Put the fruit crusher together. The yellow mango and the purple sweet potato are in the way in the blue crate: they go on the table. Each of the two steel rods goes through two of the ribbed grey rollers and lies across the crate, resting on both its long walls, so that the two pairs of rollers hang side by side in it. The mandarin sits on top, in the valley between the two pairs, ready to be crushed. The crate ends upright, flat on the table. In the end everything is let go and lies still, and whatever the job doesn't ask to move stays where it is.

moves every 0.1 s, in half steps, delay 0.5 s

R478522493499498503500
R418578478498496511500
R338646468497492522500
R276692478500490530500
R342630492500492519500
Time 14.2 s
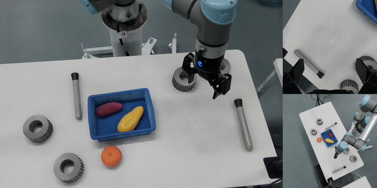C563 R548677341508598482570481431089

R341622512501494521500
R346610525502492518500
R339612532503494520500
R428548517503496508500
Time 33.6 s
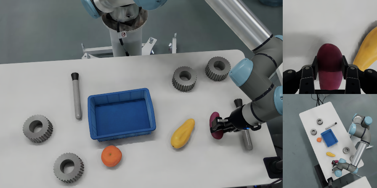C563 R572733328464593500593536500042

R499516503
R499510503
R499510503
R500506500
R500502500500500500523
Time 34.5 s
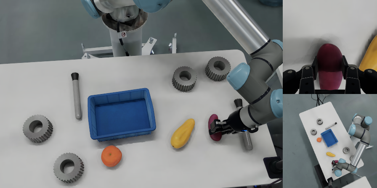C563 R572738327464593500593536500042

R509478501
R511468500
R513464502
R513464500
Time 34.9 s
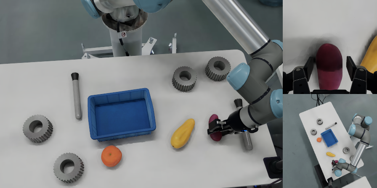C563 R572738327464593500593536500063

R515464501
R511474500
R511474500500500500484
R511470500500500500484
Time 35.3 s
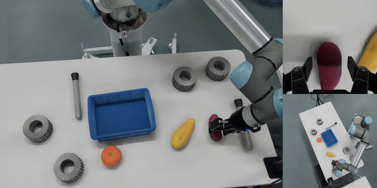C563 R573736328464593500593536500065

R508474499498500501486
R504490501
R500496500
R502494499
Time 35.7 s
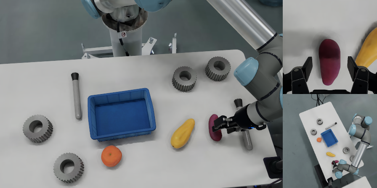C563 R575731328464593500593536500064

R502494499
R502494499
hold
hold
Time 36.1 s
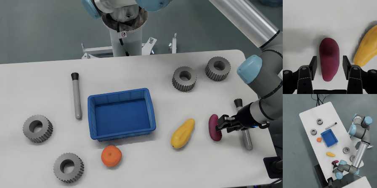C563 R576728327464593500593536500049

R536502511503500490500
R613508532507496472500
R683508556514492455500
R671508556513490459500
R592504531507494478500
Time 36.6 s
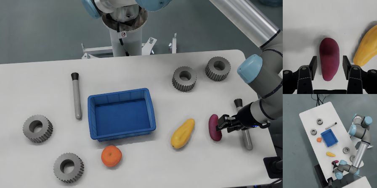C563 R576727327464593500593536500049

R524506508
R500506500
R498506501
R500506500
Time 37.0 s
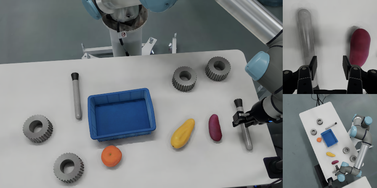C563 R597727334481598504598519504049

R500506500
R500504500
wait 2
R491504503495500485500
R482506509487500471500
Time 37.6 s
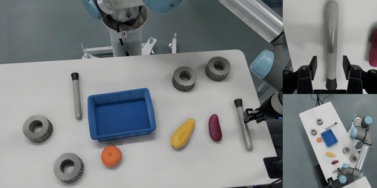C563 R605727336487599505599512506049

R482514509491500474500
R492516501496500489500
R499528498
R499532498
R497534499
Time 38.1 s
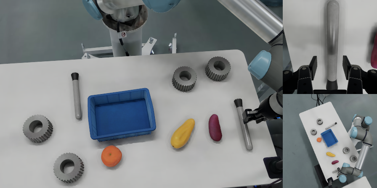C563 R604729337492600503599508506049

R499532498
R497534499
R497524499
R498518501
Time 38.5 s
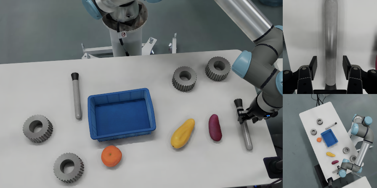C563 R603733337500600500600500506049

R497512499
R497510499500500500460
R497504499500500500460
R498500501500500500460
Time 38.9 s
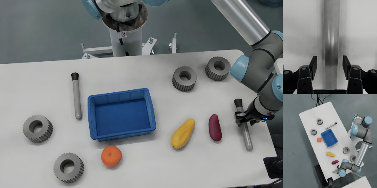C563 R603738337500600500600500506049

R497500499500500500470
R497500499500500500475
R498500501500500500475
R498488501500500500475
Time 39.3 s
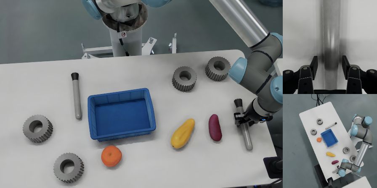C563 R603740337500600500600500506046

R498476501
R499464498
R501458497
R501460497
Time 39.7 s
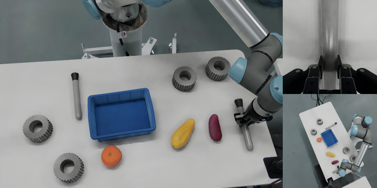C563 R603741337500600500600500506025

R499460498
R501460497
R499460498
R499472498
R499484498
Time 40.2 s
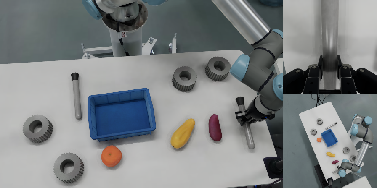C563 R602737337500600501600500506025

R501494497
R501494497
R500496500
R500498500
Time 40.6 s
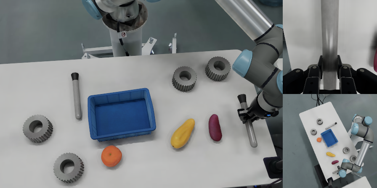C563 R602730337500600501600500506025

hold
hold
hold
hold
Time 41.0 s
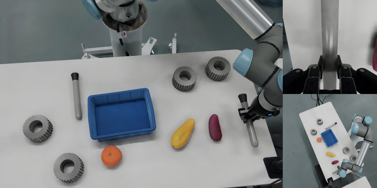C563 R602729337500600500600500506025

R499498509499502503490
R497486529496506508490
R496470559491510516490
R493450587485514522490
R486438609478516527490
R475426621470518528490
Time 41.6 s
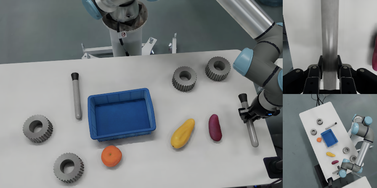C563 R602728337500600500600500506025

R467418627463518528490
R457412624456516524490
R452412615452514519490
R447414602450510514490
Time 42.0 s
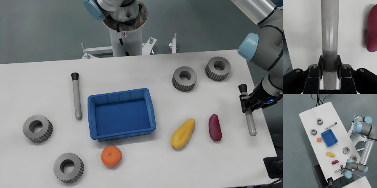C563 R601723348489599494599511499025

R449420588451506507490
R453428572455502503490
R463440556460500500490
R474454539470500498490
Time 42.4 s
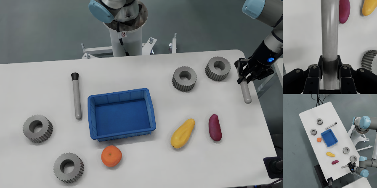C563 R594708371471592473595525483025

R483472525482500496490
R493488511493500498490
R499496504
hold
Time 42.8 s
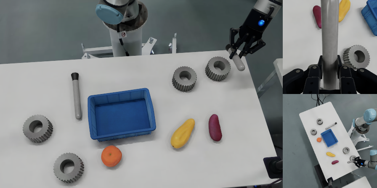C563 R585694386465578448593523472025

hold
hold
hold
R500512500485504505490
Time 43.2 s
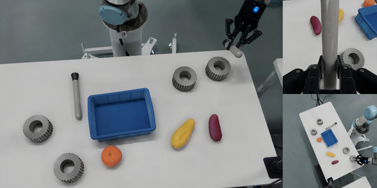C563 R582689390466572440593519470025

R497522499470510511490
R497520499474510509490
R499520498474510509490
R500522500470512511490
R500520500474510509490
R500520500476510509490
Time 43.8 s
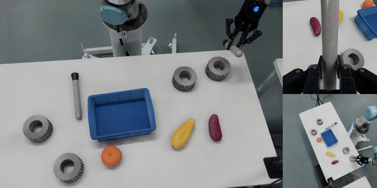C563 R582690390464568437593519467025

R499522498472510512490
R502520499476510511490
R500518500474510509490
R498522501470512511490
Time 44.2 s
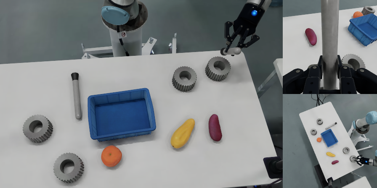C563 R582694390456555429589518459025

R499520498474508509490
R502520499491504503490
R501524502
R499532503
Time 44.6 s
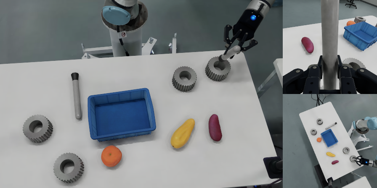C563 R582698390448539424585516450025

R497536503
R499534504
R499524503
R499522503
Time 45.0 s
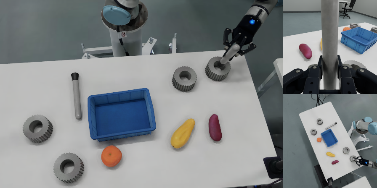C563 R582701390442526423582513444025

R499526503
R499534503
R499534503
R499534503
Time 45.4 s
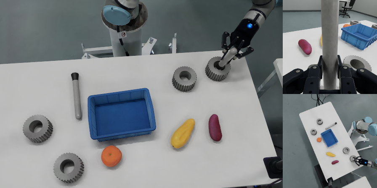C563 R582706390442527423581513443025

R499524503
R499516498514498497490
R497512492530498494490
R495508480537494491490
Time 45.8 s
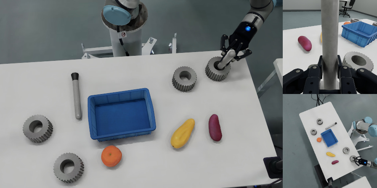C563 R582712391442527423581513443025

R492502473534490488490
R492502477523490492490
R492504477524490489490
R493504475528490488490
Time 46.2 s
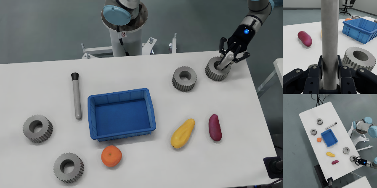C563 R582716391443531424582515445025

R493504479523492488490
R495506480523492488490
R495508479527490486490
R492510471536488481490
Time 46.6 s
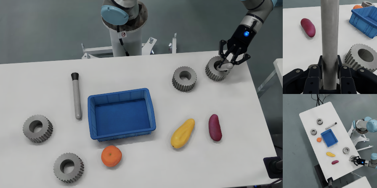C563 R582716387450549428586520453025

R492510473536488481490
R493512475535490479490
R494512477537490478490
R494514477532492478490
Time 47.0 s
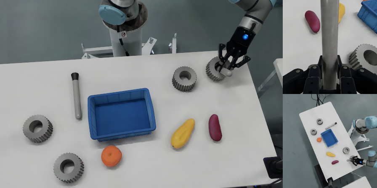C563 R581717383459563434590519461025

R496514476529492481490
R497514473526494482490
R495516474527494482490
R495518474527496480490
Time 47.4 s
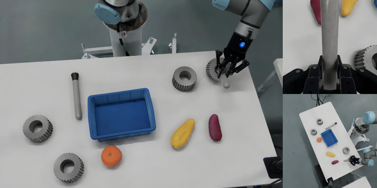C563 R580719378472581448595515472025

R496518476527496480490
R496516476519498487490
R495516474513498495490
R494518472510500499490
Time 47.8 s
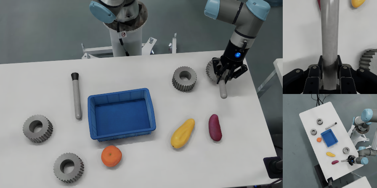C563 R579722373485592463597507479025

R494518472510500499490
R496514495502500499490
R502510516492500501490
R503508527488500502490
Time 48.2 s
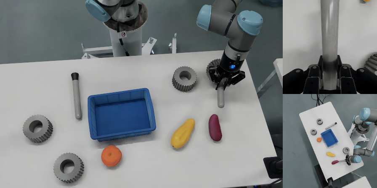C563 R579725369496597477598500481025

R505498526491500503490
R506494528495500504490
R505492532495502504490
R505492532
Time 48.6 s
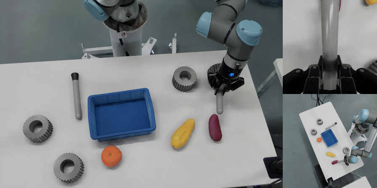C563 R578727366496598480598500482025

R505492532494500502490
R505492526
R501484515504500499490
R499474504515500495490
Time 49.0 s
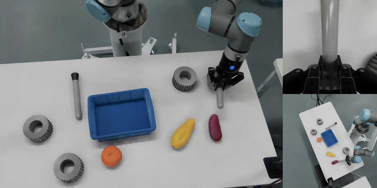C563 R579728371494597475598501481025

R501466502520500491490
R501464502521500493490
R500464500521500495490
R500464500522500496490
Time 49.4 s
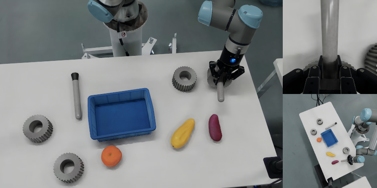C563 R580726376493596473598502481025

R500466500521500495490
R499468503521488505490
R498468501522476515490
R498480501515480514490
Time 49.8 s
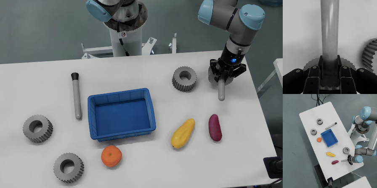C563 R580722377496598483598500481025

R497480499515480514490
R496478501519478517490
R498466501523468522490
R496468501523468522490
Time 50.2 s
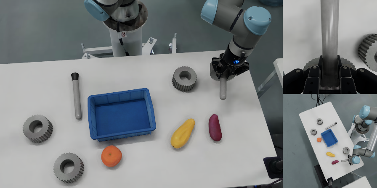C563 R580715377496600498599503486025

R498480501515480514490
R500482500516480515490
R499478503517476517490
R500478500514480514490
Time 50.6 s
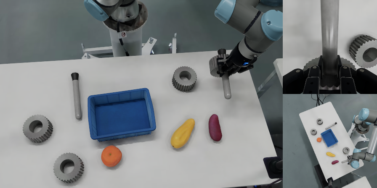C563 R580710377485599508599515502025

R498492501506492506490
hold
hold
hold
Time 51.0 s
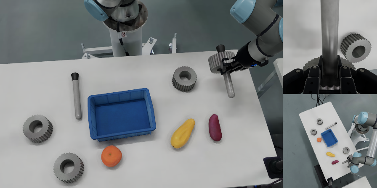C563 R579706377473595516595524519025

hold
R492504503501496502490
R471512515506484511490
R438522528515466524490
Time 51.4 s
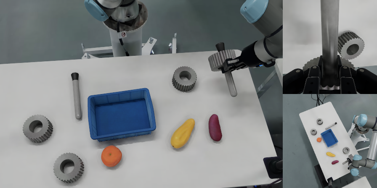C563 R579704378467593519593528526025

R410522540525450536490
R389520546533438544490
R379510547541432549490
R377498542548430551490
R384484533554432551490
R399478525553438549490
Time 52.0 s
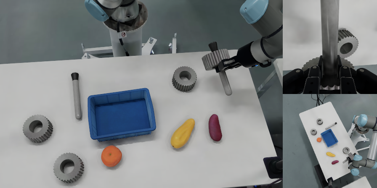C563 R572706381456588519585534540025

R419472516550448544490
R440474511540462535490
R463482505527476522490
R484492503512490511490
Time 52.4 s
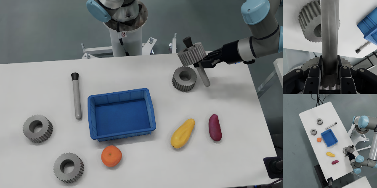C563 R550707389425565514548538579025

hold
hold
hold
hold
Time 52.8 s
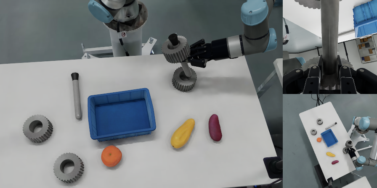C563 R536703392409540504513520597025

R504512499499500498490
R505524496499500496490
R505534496498500494490
R503534497498500494490
R503534497498502494490
R503526497
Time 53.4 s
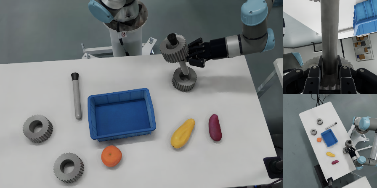C563 R535702392407538503510517598025

R504526499499502496490
R504528499498502494490
R504534499498502494490
R503534497498502494490
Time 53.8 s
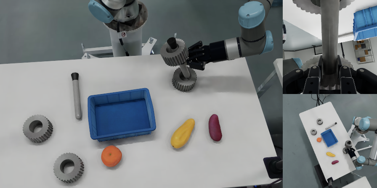C563 R536708391409541502510518598025

R505534496498502494490
R503528497498502494490
R495516504497506486490
R484506510494510477490
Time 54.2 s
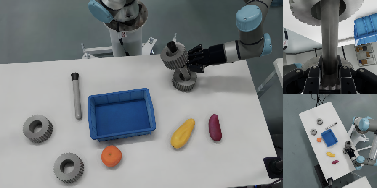C563 R537713391410544503512518598025

R479500512493514469490
R481500511492514467490
R479502512495512468490
R478502514495510468490
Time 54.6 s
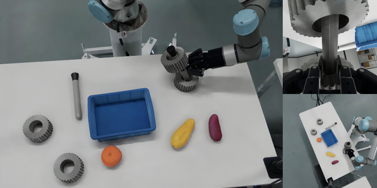C563 R538718390412547504514519597025

R477504512495510468490
R477504512494510466490
R479506512494510466490
R479504512495508468490
